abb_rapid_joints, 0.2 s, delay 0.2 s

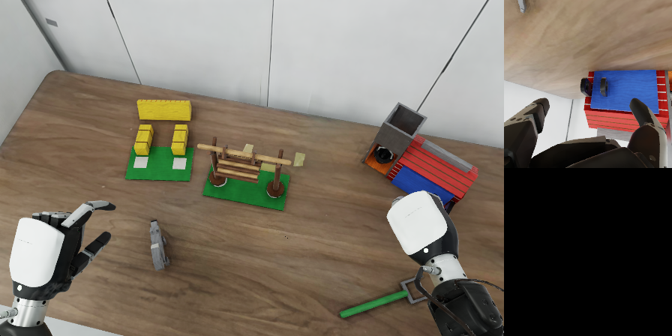R joints -20 -52 35 -16 -89 -3 27, 483 -315 86, 51 -58 -64, 67 73 -12, 90, tips -15 96 180, -13 212 171, -12 129 110, -34 125 105, -51 127 109. L joints 24 21 4 -42 55 4 2, 327 247 165, 64 -48 -60, 64 -11 76, 46, tips 55 122 171, 51 190 164, 41 132 105, 62 129 97, 78 128 96. Camera 169 -42 764, 46 10 -88, 22 -98 0
T_ROB_R: MoveAbsJ [-20.3,-52.2,35.3,-16.3,-89.4,-3.1,27.3], vmax, fine, tool0;
T_ROB_R: g_MoveTo 90.4;
T_ROB_R: Set_thumb [-14.7,96.4,180.2];
T_ROB_R: Set_index [-12.6,212.3,171.4];
T_ROB_R: Set_middle [-12.3,129.2,110.4];
T_ROB_R: Set_ring [-34.0,124.9,104.8];
T_ROB_R: Set_little [-50.7,126.9,108.9];
T_ROB_L: MoveAbsJ [24.0,21.4,3.9,-41.8,55.4,3.6,1.8], vmax, fine, tool0;
T_ROB_L: g_MoveTo 46.2;
T_ROB_L: Set_thumb [55.1,122.3,171.2];
T_ROB_L: Set_index [51.0,189.9,164.2];
T_ROB_L: Set_middle [40.7,131.6,105.3];
T_ROB_L: Set_ring [62.3,128.6,97.4];
T_ROB_L: Set_little [77.9,128.0,96.0];

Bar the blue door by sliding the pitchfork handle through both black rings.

T_ROB_R: MoveAbsJ [-15.0,-54.0,28.9,-20.7,-72.5,-0.1,30.5], vmax, fine, tool0;
T_ROB_R: g_MoveTo 66.0;
T_ROB_R: Set_thumb [-12.9,107.7,181.0];
T_ROB_R: Set_index [-10.1,200.0,173.8];
T_ROB_L: g_MoveTo 49.0;
T_ROB_L: Set_thumb [55.1,122.4,171.2];
T_ROB_L: Set_index [50.8,189.0,164.2];
T_ROB_L: Set_middle [40.7,131.6,105.2];
T_ROB_L: Set_ring [62.3,128.6,97.3];
T_ROB_L: Set_little [77.9,128.0,95.8];
